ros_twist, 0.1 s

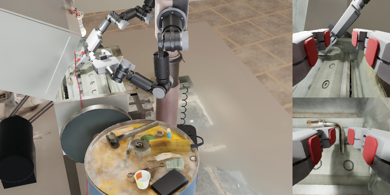R 614 -81 44, 58 17 -80, 28 -96 0, 33. L 451 26 195, 40 -90 -17, -91 -41 0, 57. Base. Head 14 58. Camera 63 1994 1378, 3 -79 -61, -100 -4 0

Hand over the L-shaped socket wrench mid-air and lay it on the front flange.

right_twist: {linear: {x: 0.007, y: -0.035, z: -0.029}, angular: {x: -0.06, y: -0.08, z: -0.04}}
right_gripper: {position: 0.032}
left_twist: {linear: {x: 0.000, y: 0.000, z: 0.000}, angular: {x: 0.00, y: 0.00, z: 0.00}}
left_gripper: {position: 0.057}
cmd_vel: {linear: {x: 0.000, y: 0.000}, angular: {z: 0.00}}
head: {pan: 0.00, tilt: 0.00}
